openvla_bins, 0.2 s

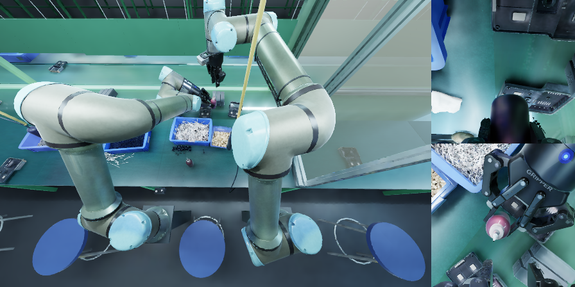R 0 -339 714, 1 44 90, -59 -72 36, 34. L -21 -256 818, 77 29 57, 0 -89 45, 37. Camera 756, 0 -45 -89

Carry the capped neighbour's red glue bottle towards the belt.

128 128 128 128 128 128 98 137 117 132 128 138 125 0
